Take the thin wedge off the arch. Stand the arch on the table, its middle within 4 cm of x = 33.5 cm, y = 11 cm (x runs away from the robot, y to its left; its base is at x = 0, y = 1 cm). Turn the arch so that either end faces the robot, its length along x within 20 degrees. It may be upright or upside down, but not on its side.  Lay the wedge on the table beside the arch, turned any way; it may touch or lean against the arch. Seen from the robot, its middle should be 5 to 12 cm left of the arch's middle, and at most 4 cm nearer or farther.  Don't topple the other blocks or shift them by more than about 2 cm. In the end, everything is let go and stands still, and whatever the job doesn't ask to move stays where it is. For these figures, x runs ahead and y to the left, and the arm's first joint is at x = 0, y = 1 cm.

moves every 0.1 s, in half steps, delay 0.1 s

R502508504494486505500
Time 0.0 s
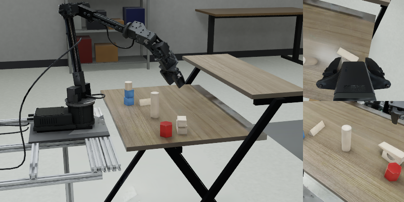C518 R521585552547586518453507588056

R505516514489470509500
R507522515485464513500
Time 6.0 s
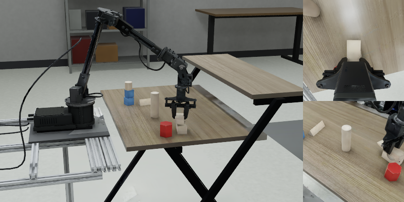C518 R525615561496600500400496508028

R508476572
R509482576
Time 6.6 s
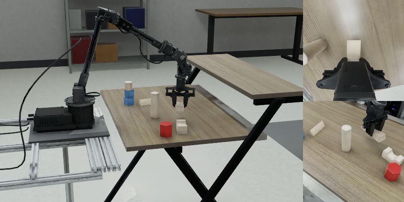C518 R526612582498600500400498508028

R497490583
R495494581
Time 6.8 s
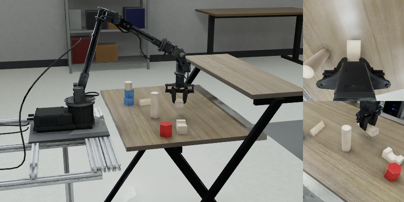C518 R526611589498600500400499508028

R493492581
R491492581
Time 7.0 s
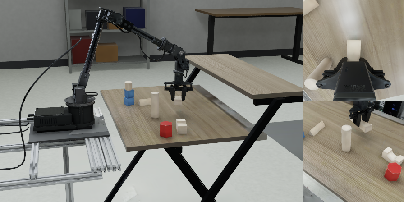C518 R525612597498600500400498508028

R491492583
R491492583
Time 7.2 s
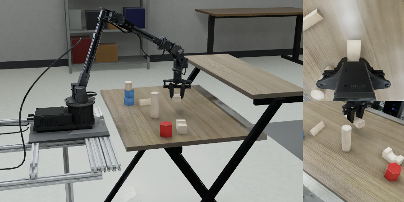C518 R524611604498600500400498508028

R491492581
R491494581
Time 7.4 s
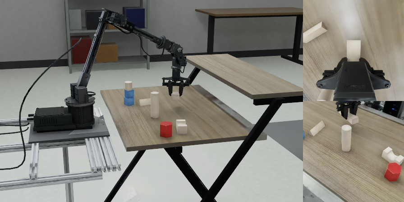C518 R523611612498600500400498508028

R489492581
R487494581
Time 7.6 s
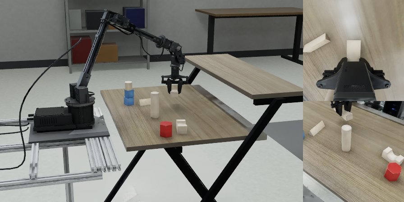C518 R523611619498600500400498508028

R489496581
R489496577
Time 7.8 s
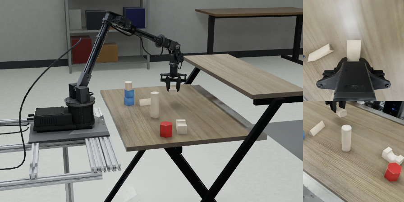C518 R522611627498600500400498508028

R490496549
R494516527
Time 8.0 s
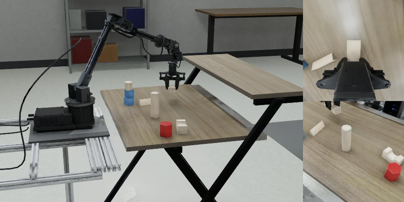C518 R521612633498600500400498507028

R498532518
R501534516
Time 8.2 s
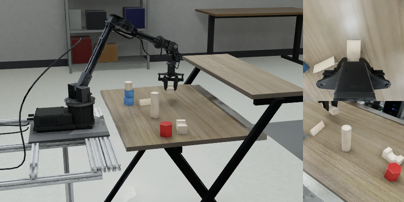C518 R520614635497600499400497506028

R501526516
R499518516
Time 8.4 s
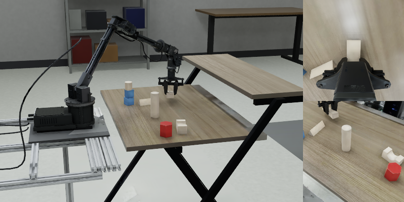C518 R520619636496600499400497506028

R501514512
R503510508
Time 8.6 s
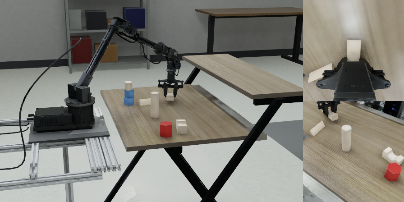C518 R520621636496600499400496507028

R503508506
R503506506
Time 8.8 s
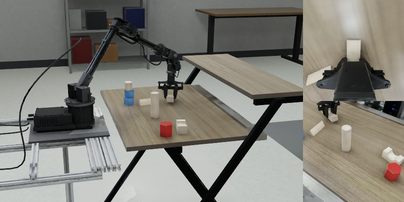C518 R520623637497600499400497506028

R501506506
R502508504
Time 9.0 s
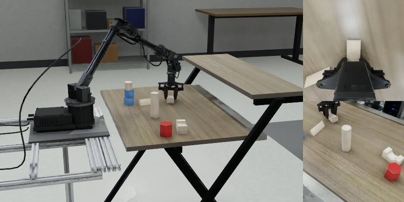C518 R520624637497600499400497506028

R503502506
R501496506
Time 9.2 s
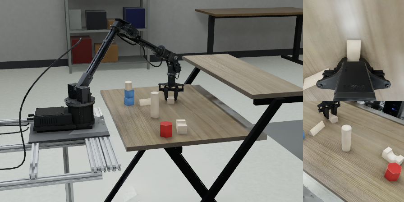C518 R520624637498600500400498506028

R500498504
R500498504
R500498504
R500498504
R500498504
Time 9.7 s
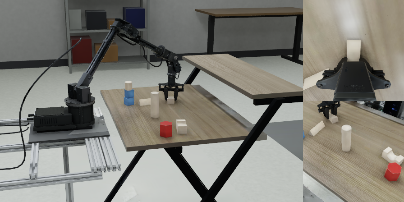C518 R521624637498600500400498507028

R500498504
hold
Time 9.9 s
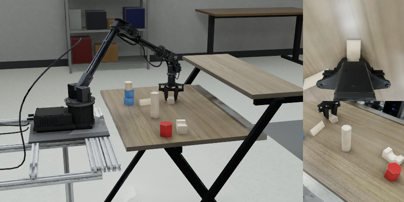C518 R521624637498600500400498507028

R500498502500500500519
R500500502500500500519
R500500500500500500516
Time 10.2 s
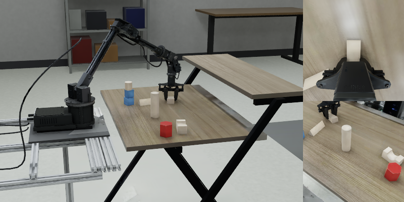C518 R520625637498600500400498507037

hold
R502496500
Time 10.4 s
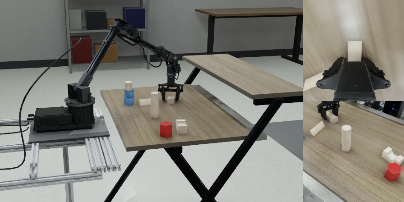C518 R520625638498600499400498507046

R504496500
hold
R500478500
R500460500
R503436484
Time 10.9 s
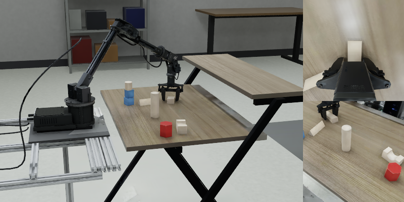C518 R520624637497600499400497507046

R508412471502498498500
R512438451502496498510
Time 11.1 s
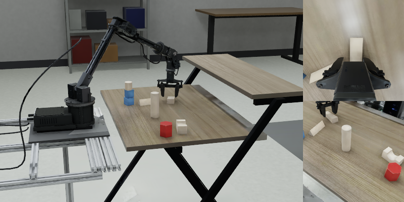C518 R519618637497600499400497506046

R512474433502496500510
R513494421498500502506
